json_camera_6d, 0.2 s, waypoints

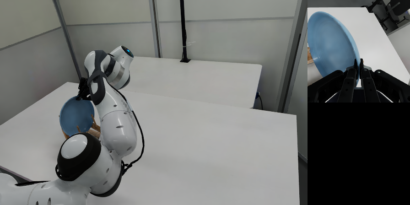R -358 -23 1053, -72 53 44, -42 -84 34, 6. Camera 736, -13 -83 -54
{"arm": {"position": [-0.358, -0.023, 1.053], "rotation": [-0.550, -0.058, -0.833, -0.418, -0.844, 0.335], "gripper": 0.006}}

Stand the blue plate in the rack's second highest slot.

{"arm": {"position": [-0.353, -0.022, 1.063], "rotation": [-0.580, -0.036, -0.814, -0.438, -0.829, 0.349], "gripper": 0.000}}
